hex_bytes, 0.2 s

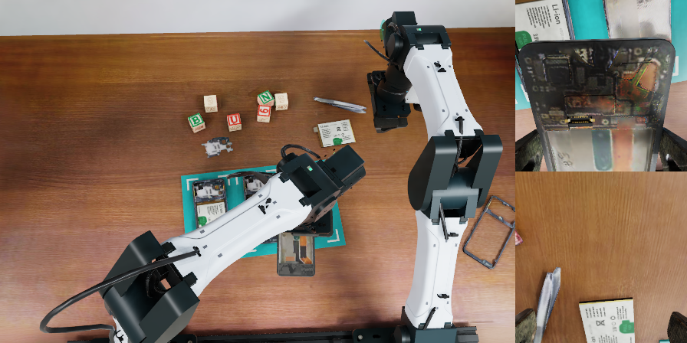R 279 826 450, 0 100 0, 4 0 -100, 82. L 83 776 188, 3 100 3, 100 -3 -3, 70. Camera 907, 1 94 35, 100 -1 0

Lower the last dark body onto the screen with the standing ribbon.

8008008008008008001E194C8B98107F5818761526
